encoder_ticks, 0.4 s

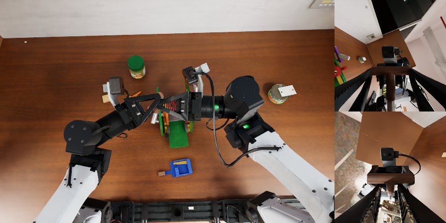R joints 26 78 48 31 -61 67, 263 44 320, 5 100 1, 39 -1 -92, 33. L joints -13 65 28 54 50 -82, 279 55 326, 44 -88 19, -39 1 92, 71. Camera 67 31 785, 36 0 -93, -2 -100 -1
2341,2937,2591,2397,1348,2810,33,1900,2786,2361,2659,2614,1118,71

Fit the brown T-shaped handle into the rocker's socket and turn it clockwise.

2341,2938,2592,2395,1349,2813,0,1900,2786,2361,2661,2613,1117,30
